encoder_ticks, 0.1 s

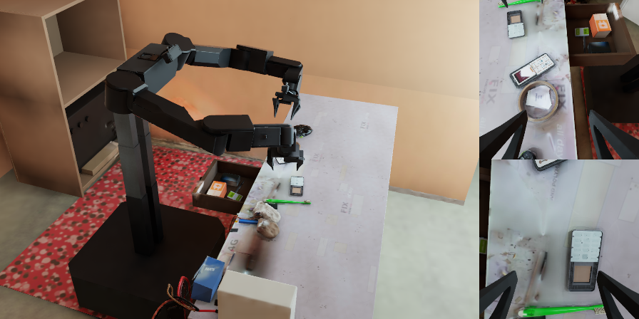R joints -79 8 88 -44 -56 66 53, 548 -22 77, -1 19 -98, 97 24 4, 87. L joints 61 -50 -58 63 63 -83 -37, 460 264 132, -1 -71 -70, -100 1 0, 68. Camera 900 -1533 1167, -28 78 -56, 94 33 0
1155,2142,3047,1552,1406,2803,2649,87,2741,1474,1382,2761,2762,1108,1628,68

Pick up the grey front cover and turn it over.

1155,2075,3046,1728,1553,2856,2504,88,2741,1474,1382,2761,2762,1108,1628,68
